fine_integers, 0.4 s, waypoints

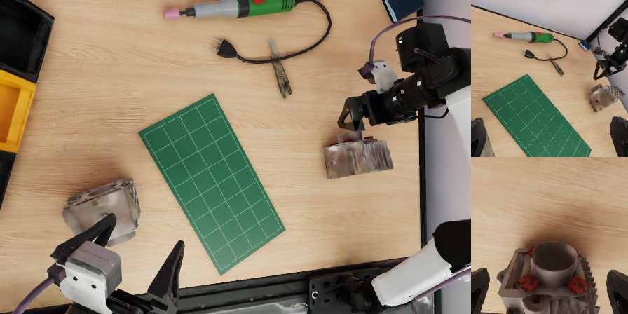R 383 -293 100, -20 -3 -98, 17 -99 0, 93. L 212 171 267, 75 -55 -37, -32 -78 54, 93. Camera 306 207 714, 0 -33 -94, -2 -94 33
38325,-29257,10043,31002,2608,-3203,9320,21175,17064,26659,21615,-242,11947,9320

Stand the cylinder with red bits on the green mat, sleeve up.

37768,-29946,9240,30781,2576,-3822,9320,21176,17063,26667,21612,-243,11949,9320
